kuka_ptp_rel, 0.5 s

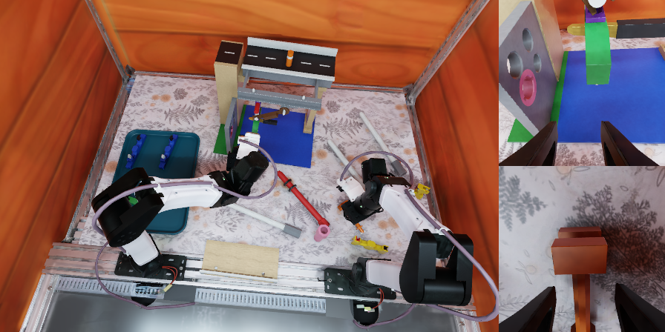R joints 3 75 38 -48 -2 -33, 208 -295 29, 8 4 -100, 56 -83 1, 44. L joints -52 94 48 13 -45 -21, 353 50 138, 91 -4 -40, -7 -100 -6, 34. Camera -135 19 940, 47 2 -88, 8 -100 2

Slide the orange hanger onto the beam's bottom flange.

R: PTP_REL {A1 -0.18, A2 0.00, A3 0.03, A4 -0.17, A5 -0.01, A6 -0.16}
R: GRIP(44.8)
L: GRIP(34.5)
